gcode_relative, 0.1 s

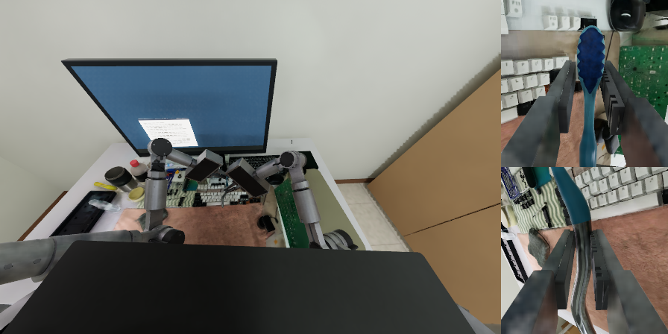R 467 100 141, 8 69 -72, -24 -69 -68, 10. L 544 107 130, 16 -69 -71, 7 -71 70, 16. Base. Head 0 50. Camera 145 -3 666, 66 1 -75, 3 -100 1

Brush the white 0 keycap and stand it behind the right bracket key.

T1 G91 G1 X-1.4 Y-0.3 Z-0.1 A-0.6 B0.3 C-0.4 S0.0
T2 G91 G1 X0.0 Y0.0 Z0.0 A0.0 B0.0 C0.0 S0.0
